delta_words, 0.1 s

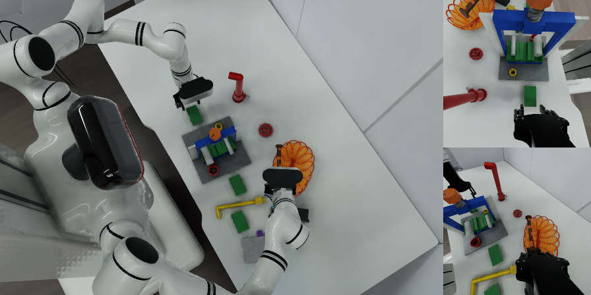R 158 1258 241, 4 87 50, 100 -2 -4, 20. L -110 1301 508, 6 99 -14, -92 0 -40, 46. Camera 1347, -1 96 27, 100 1 0

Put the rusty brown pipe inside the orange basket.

R right 14 down 5 away 1 cw 3 close 20 L right 0 open 1
